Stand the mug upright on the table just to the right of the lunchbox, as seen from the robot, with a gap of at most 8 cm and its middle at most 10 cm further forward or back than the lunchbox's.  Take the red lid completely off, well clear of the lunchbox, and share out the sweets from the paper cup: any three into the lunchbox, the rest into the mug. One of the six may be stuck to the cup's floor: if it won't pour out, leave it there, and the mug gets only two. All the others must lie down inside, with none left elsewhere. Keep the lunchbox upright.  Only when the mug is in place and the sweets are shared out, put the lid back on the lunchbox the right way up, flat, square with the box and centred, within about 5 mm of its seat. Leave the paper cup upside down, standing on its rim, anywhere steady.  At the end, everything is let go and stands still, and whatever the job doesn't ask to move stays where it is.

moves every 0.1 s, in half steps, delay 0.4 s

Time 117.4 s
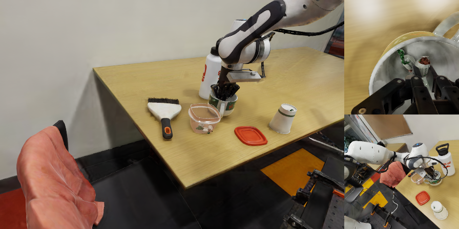C533 R569623473500600500406500465016e607492382

R509496505
R509496505
R508496503
R508496503
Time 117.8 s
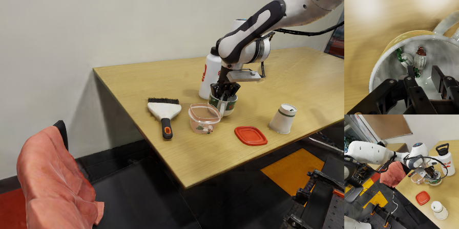C533 R569623473500600500406500465031e607492382

R508496503
R508496503
R508496503
R510496503
R508498501
R506498499
R504500498
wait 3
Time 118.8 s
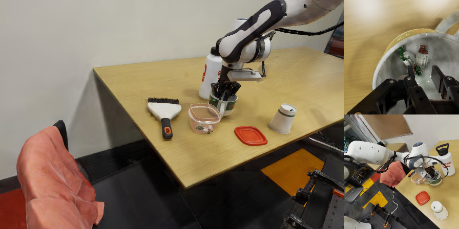C533 R570622474500600501406500466031e608492382

hold
hold
hold
hold
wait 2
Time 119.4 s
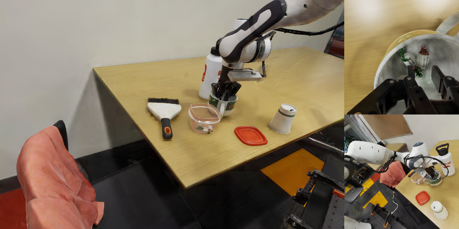C533 R570622474500600500406500466031e608492382

R498454500
R498408500
R508380481502486500495
R520368460504470498495
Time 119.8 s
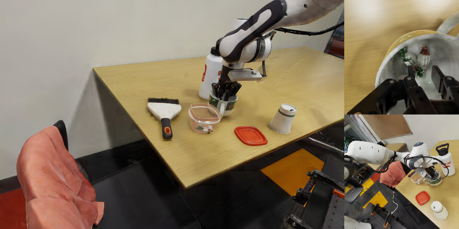C533 R571622474500600500406500466031e608491382

R538406424508446495500
R555448392509426491500
R565482375513414491500
R569496368515408492500
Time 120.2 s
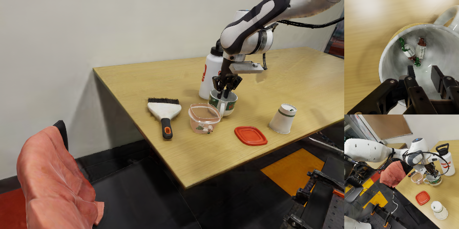C533 R570613476499600501408500462027e609487380

R569496366515406492500
R569490366517404494500
R565486367517402494500
R563484367518402496500
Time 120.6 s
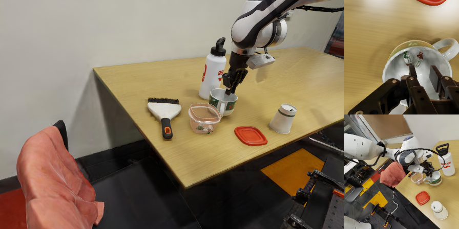C533 R575606466502600504427504432025e613474374

R561484367518404496500
R559484369516404496500
R555510370514420497500
R551536372512436499500
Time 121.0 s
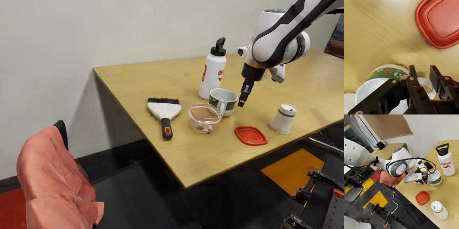C533 R584608451501599512468511406025e619464368

R541560391508460501500
R529574409506478503500
R510564439504488504500
R498554462502494504500
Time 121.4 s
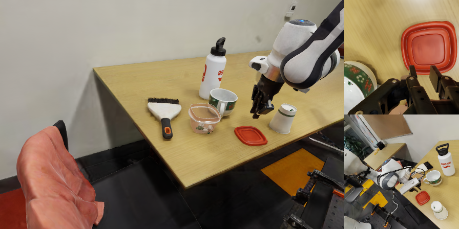C533 R594611435498598517512518402025e624459363

R490542479503496506500
R491534491505500506500
R492520497505500506500
R490510497505502506500
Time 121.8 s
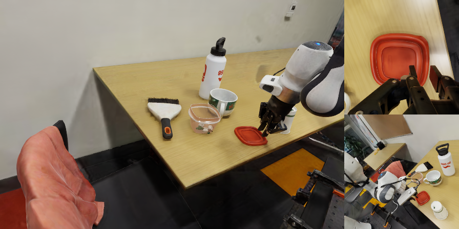C533 R600621423497598519525519405025e619462365

R488500497505502506500
R488494497505502506500
R489492495503502506500
R489492493503504506500
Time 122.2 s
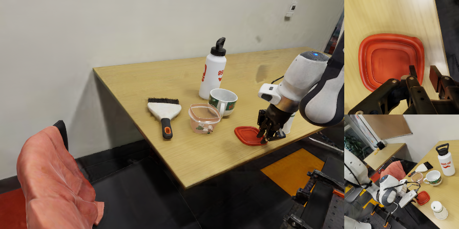C533 R600627422497598518526519405025e615466368

R489494491503504506500
R489494491503504506500
R489494491503504506500
R489494491503504506500
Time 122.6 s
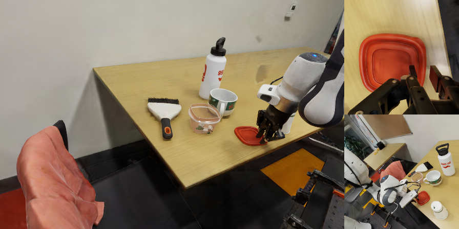C533 R600627422497598519527519406025e614467369

R489494491503504506500
R491494491
R495496488
R499496490
R501498492
R501496494
R501498494
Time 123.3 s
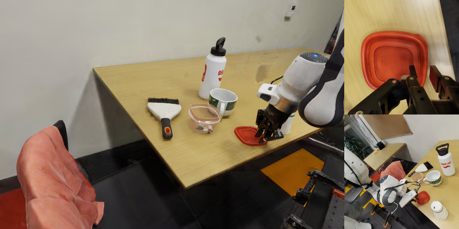C533 R599627422495598520525520405025e614467368

R501498494
R501498494
R501498494
R499498494
R499498494
R500498496
R500496498
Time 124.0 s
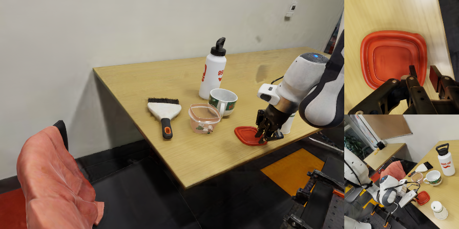C533 R599627422495598520524521405025e614467368

hold
R500502500
R498508502
R498508502
R498512504
R497514506
R497516506
R497518508
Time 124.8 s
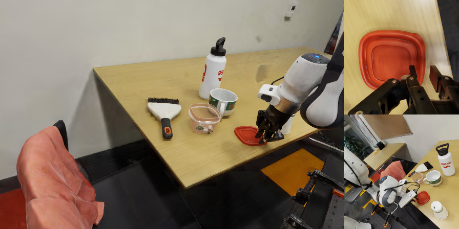C533 R599627421495598520524521405025e613468369

R497520508
R497520510
R497520510
R497520510
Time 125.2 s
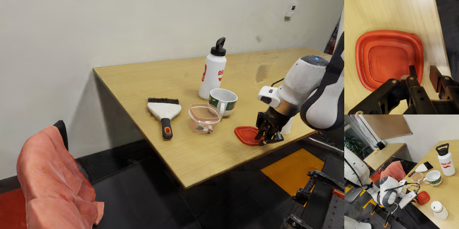C533 R599629421495598520525520405025e613469369

R497518510
R497518510
R497522508
R499528508
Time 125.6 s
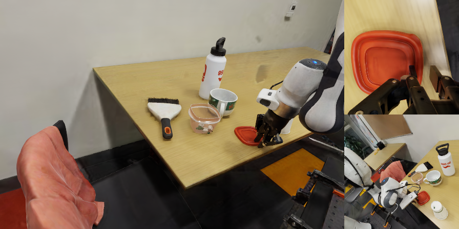C533 R599631421494598519525520405025e612471371

R500500500
R500500500500500500500
hold
hold
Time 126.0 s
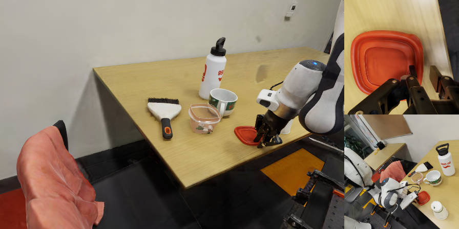C533 R599631421494598520525521405025e611472371

R500500500500500500475
R500500500500500500475
R500500500500500500478
R502502498500500500488
R502502498500500498490
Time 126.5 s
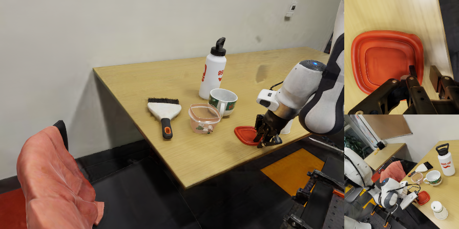C533 R599631421494598520525521406024e611472371

R502502498500500498490
R502502498500500500490
hold
hold
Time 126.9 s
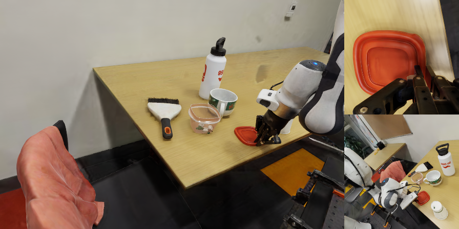C533 R598631421494598521525522406011e611472371

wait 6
R502464500
R502426500
R502390500
R500360500
R490346499
R484344498
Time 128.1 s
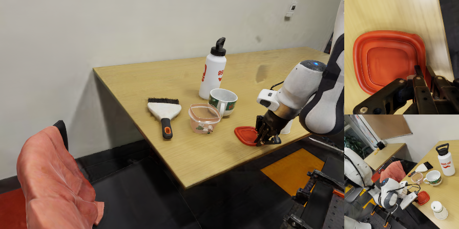C533 R598631421493598521525522406011e612470370

R464378498500494496490
R446412500501494494490
R446448500499494494490
R432474503499496494490
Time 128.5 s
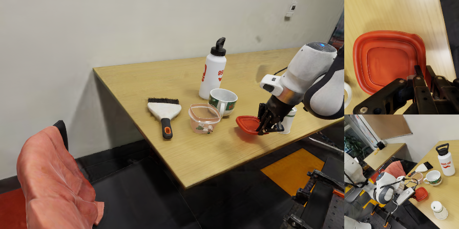C533 R596616422492598520522522405011e621460363

R423486512
R425490518
R416494521
R410498523
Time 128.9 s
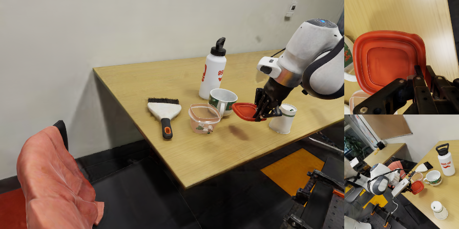C533 R588605422491597521525522406011e626453354

R418500525
R412502525
R410502527
R418500525
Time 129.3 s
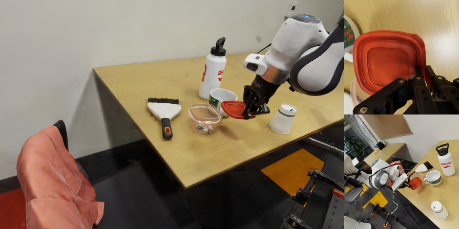C533 R577604422492597521526522406011e622453354

R422502524500502498490
R432502523
R442502522
R452500521
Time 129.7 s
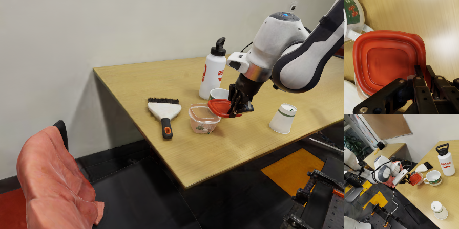C533 R565605424492598521527522406011e617456356

R458498518
R467496515
R477500512
R483504512
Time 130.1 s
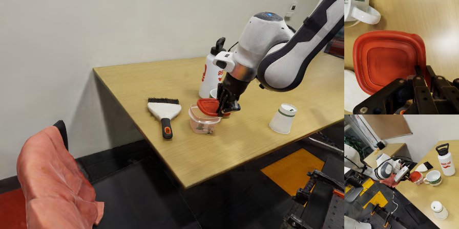C533 R555606425491597521527522406011e613459358

R487506511
R489508513
R489508513
R490502515
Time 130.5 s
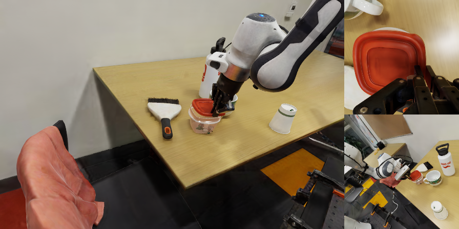C533 R552607426491598520527522406011e611461360

R492498517
R492492517
R494490517
R494490517
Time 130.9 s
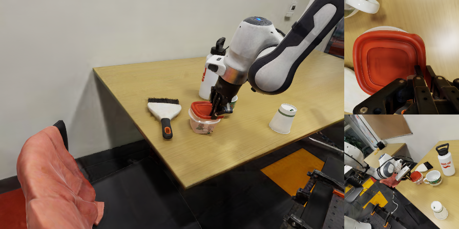C533 R551610425491598519526521406011e610462361

R494490517
R494490517
R493490515
R495490515
R495492513
R497492510
R499494510
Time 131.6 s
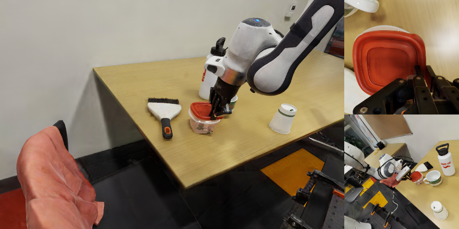C533 R551611426492598519526521406011e609463361

R499494510
R499494510
R499492510
R499492510
R499494508
R501494506
R503496506
R503496506
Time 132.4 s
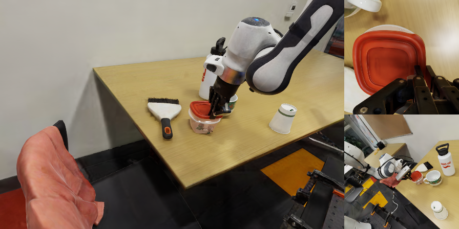C533 R550610426491598520526521406011e609463361

R503496506
R503496506
R501496506
R500496504
R500496502
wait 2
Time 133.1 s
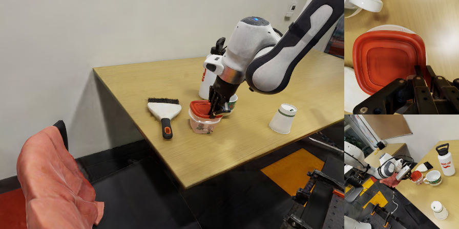C533 R550610427492598520526522406011e609463361

R502496502
R502502502
R500508502
R500508502
R498514502500502498490
R498516502
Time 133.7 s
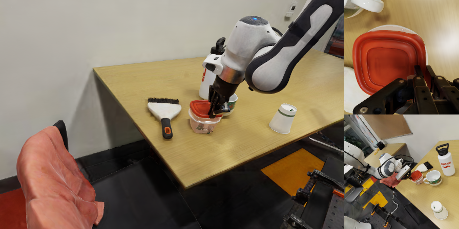C533 R550610427492598520526522406011e609463361

R498514502
R498508502
R498504502
hold
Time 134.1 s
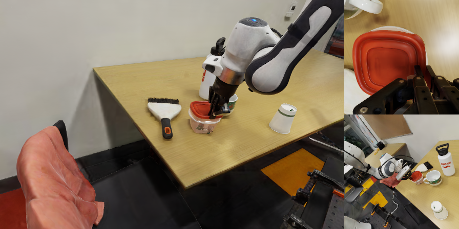C533 R550611427493598520525521406011e608464362

hold
R498500502500500502515
R498500500500500502515
R498500500500500502515
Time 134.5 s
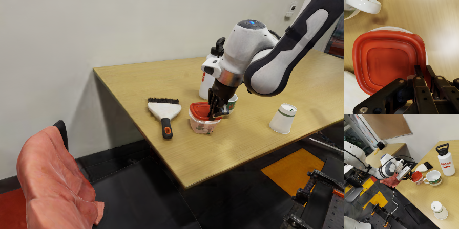C533 R550612427494598520525521406011e607465362

R498500500500500502506
hold
hold
hold
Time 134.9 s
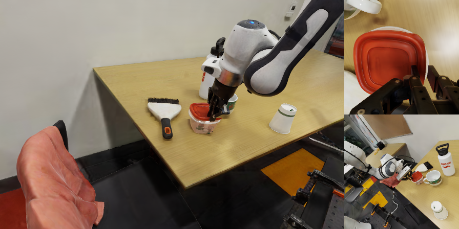C533 R550612427494598520525521406022e607465362

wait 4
R500474500
R500446500
R483416494
R468392485
R476400480
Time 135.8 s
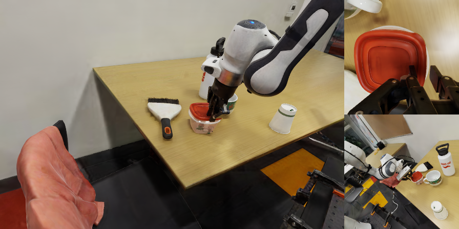C533 R550612427493598521525522406026e607464362

R490416479497498494500
R504448481495498494500
R514474482495498494500
R518490482493498495500
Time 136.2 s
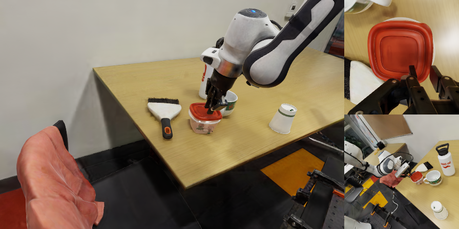C533 R546603429491597522523524406026e610461360

R518496482493498495500
R516494482494498497500
R514494482494498497500
R512492483494496497500
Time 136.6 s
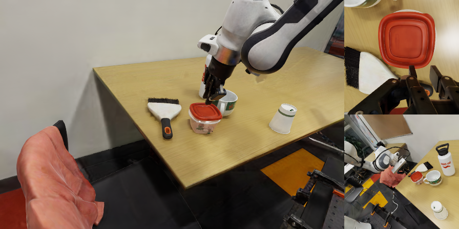C533 R543596428492597524523525406026e611457355

R512492481494496497500
R512492481494496497500
R512492481494496497500
R512492481494498497500
R512492481494498497500
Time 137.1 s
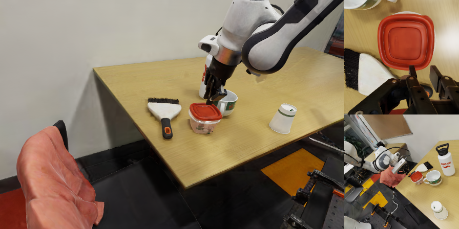C533 R544596428492597523523524406026e612457355

R512492481494498497500
R512492481494498497500
R512492481494496497500
R512492481494496497500
R510492485496496496500
R511490487
R511490487
R509490487
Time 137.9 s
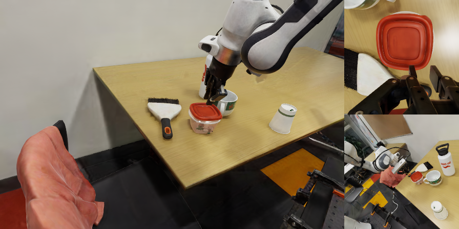C533 R544596428492597522523523406026e612457356

R509490487
R509490487
R511492487
R511492487
R509492489
R507492491
R507494493
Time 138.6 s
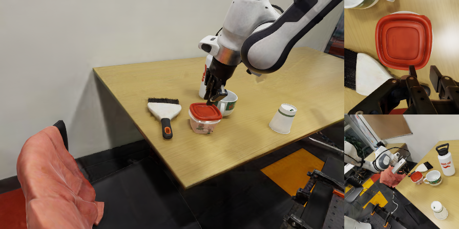C533 R544596427492597522524523406026e612457355

R505494493
R506496495
R504496496
R504496496
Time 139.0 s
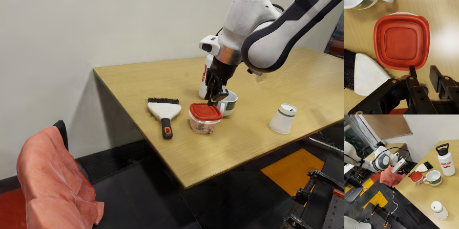C533 R545596427493598521524522406026e612457355

R504496496
R504496496
R504496496
R504498496
R502498498
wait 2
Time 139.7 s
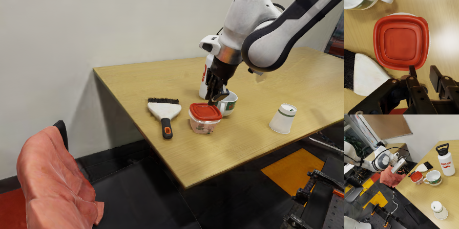C533 R545595426493598521525522406026e612456355

hold
hold
hold
hold
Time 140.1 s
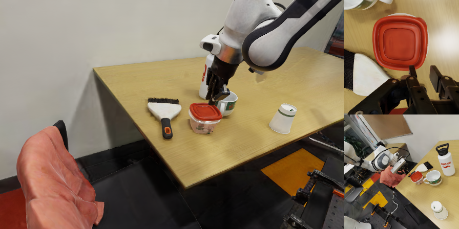C533 R545595426493598520525521406026e613456354

done
